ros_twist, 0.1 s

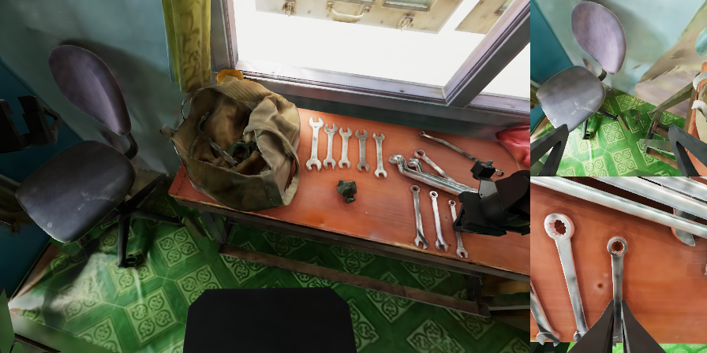R 374 -402 13, 0 0 -100, -22 -98 0, 7. L 491 412 210, 75 16 -65, 21 -98 0, 99. Base. Camera 219 25 501, 50 -2 -87, -2 -100 1

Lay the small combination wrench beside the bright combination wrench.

right_twist: {linear: {x: 0.002, y: -0.003, z: -0.002}, angular: {x: 0.00, y: 0.00, z: 0.00}}
right_gripper: {position: 0.024}
left_twist: {linear: {x: 0.000, y: 0.000, z: 0.000}, angular: {x: 0.00, y: 0.00, z: 0.00}}
left_gripper: {position: 0.099}
cmd_vel: {linear: {x: 0.000, y: 0.000}, angular: {z: 0.00}}
